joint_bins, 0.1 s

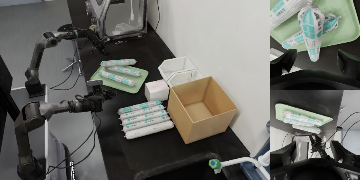R joints 10 108 -82 65 60 -99, 406 -51 216, 21 84 -51, -97 22 -5, 67. L joints 18 123 -104 -25 51 11, 528 406 123, 52 -17 -84, -23 92 -33, 76. Camera 336 -886 1039, 21 68 -70, 96 -29 0

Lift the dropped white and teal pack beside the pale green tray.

128 128 127 127 128 129 196 128 128 128 128 128 128 219
